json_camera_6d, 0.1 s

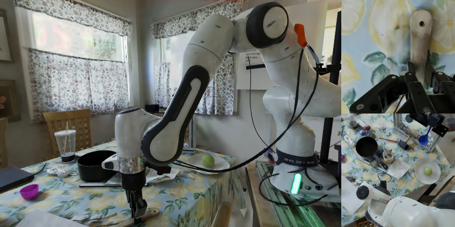R -109 331 528, 3 99 16, 53 12 -84, 22. Camera 423, -2 -99 -16
{"arm": {"position": [-0.109, 0.331, 0.528], "rotation": [0.849, -0.105, 0.518, 0.528, 0.121, -0.841], "gripper": 0.022}}

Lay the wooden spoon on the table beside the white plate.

{"arm": {"position": [-0.100, 0.310, 0.533], "rotation": [0.848, -0.113, 0.518, 0.529, 0.134, -0.838], "gripper": 0.000}}
